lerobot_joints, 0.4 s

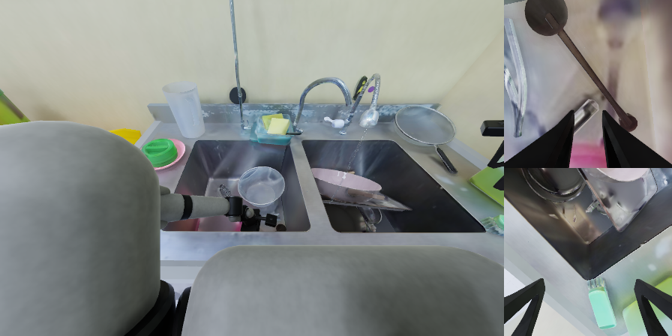R joints -55 112 -53 -101 25 16 -71, 326 -544 172, 7 8 -99, 77 -64 0, 89. L joints -36 32 -82 -86 -2 24 -34, 357 43 -233, -8 -30 -95, -98 20 2, 28. Torso joints 628. Base. Camera 64 61 463, 70 0 -72, 0 -100 0
{"right_j1.pos": -54.8, "right_j2.pos": 111.6, "right_j3.pos": -53.4, "right_j4.pos": -101.3, "right_j5.pos": 24.9, "right_j6.pos": 16.1, "right_j7.pos": -71.4, "right_grip.pos": 99, "left_j1.pos": -35.9, "left_j2.pos": 32.2, "left_j3.pos": -82.4, "left_j4.pos": -85.7, "left_j5.pos": -2.1, "left_j6.pos": 24.4, "left_j7.pos": -34.3, "left_grip.pos": 31, "t1.pos": 627.7, "forward.pos": 0.0, "left.pos": 0.0, "turn_left.pos": 0.0}

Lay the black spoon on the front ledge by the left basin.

{"right_j1.pos": -54.8, "right_j2.pos": 111.6, "right_j3.pos": -53.4, "right_j4.pos": -101.3, "right_j5.pos": 24.9, "right_j6.pos": 16.1, "right_j7.pos": -71.4, "right_grip.pos": 99, "left_j1.pos": -32.9, "left_j2.pos": 27.8, "left_j3.pos": -77.4, "left_j4.pos": -86.2, "left_j5.pos": 7.4, "left_j6.pos": 40.8, "left_j7.pos": -33.7, "left_grip.pos": 31, "t1.pos": 627.7, "forward.pos": 0.0, "left.pos": 0.0, "turn_left.pos": 0.0}
